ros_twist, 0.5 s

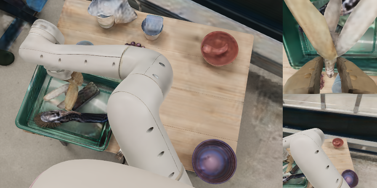R 508 322 129, -3 -19 -98, 17 97 -20, 27. Camera 146 10 1307, 30 6 -95, 20 -98 0

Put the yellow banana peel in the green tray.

twist: {linear: {x: 0.020, y: 0.082, z: -0.144}, angular: {x: -0.01, y: 0.01, z: 0.03}}
gripper: {position: 0.000}
